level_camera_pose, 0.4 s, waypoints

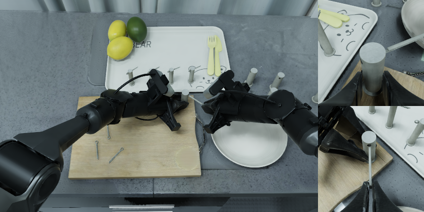R 119 627 368, -53 72 45, 63 -1 77, 3. L 58 667 409, 77 52 37, 43 0 -90, 19. Camera 705, 0 86 51, 100 1 0
R530657342447572545563499577003 L515667352577552537543500410019

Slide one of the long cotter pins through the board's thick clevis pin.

R529656342447572545563498578000 L515667352577552537543500410000
